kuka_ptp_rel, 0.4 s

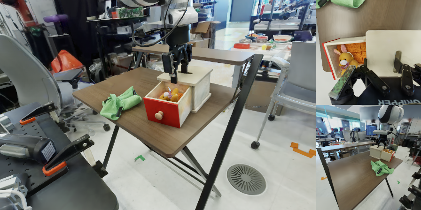R joints -1 48 -8 -87 8 135 66, 708 -91 107, 1 0 -100, 98 22 1, 68. Camera 305 -459 323, 54 67 -50, 74 -67 -9

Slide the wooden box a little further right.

PTP_REL {A1 0.69, A2 0.74, A3 -1.37, A4 2.00, A5 1.23, A6 -1.53, A7 7.92}
GRIP(44.7)
